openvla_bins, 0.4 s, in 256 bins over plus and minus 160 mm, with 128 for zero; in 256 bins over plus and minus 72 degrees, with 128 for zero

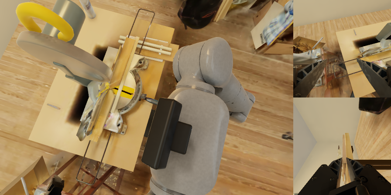R 168 -229 888, -33 -93 16, -1 17 99, 9. L -332 313 498, -45 -13 88, 52 -84 14, 78. Camera 848, 0 -17 -99

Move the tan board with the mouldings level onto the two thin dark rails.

168 123 129 128 128 128 0 128 128 128 128 128 128 255
